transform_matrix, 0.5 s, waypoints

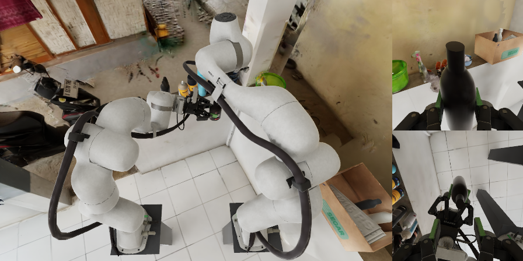R 484 -128 452, 0 0 -100, -97 -25 0, 56. L 475 -132 292, -12 -97 -21, -99 12 1, 46. Camera -138 -30 1186, 49 0 -87, -2 -100 -1
right matrix: 0.250 -0.968 0.002 0.484 -0.968 -0.250 0.000 -0.128 0.001 -0.002 -1.000 0.452; gripper: 0.056
left matrix: -0.010 -0.993 -0.116 0.475 -0.208 0.115 -0.971 -0.132 0.978 0.014 -0.208 0.292; gripper: 0.046

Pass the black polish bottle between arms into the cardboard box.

right matrix: 0.250 -0.968 0.000 0.484 -0.968 -0.250 -0.002 -0.128 0.002 0.000 -1.000 0.453; gripper: 0.055
left matrix: -0.019 -0.995 -0.099 0.484 -0.211 0.101 -0.972 -0.134 0.977 0.002 -0.212 0.298; gripper: 0.006
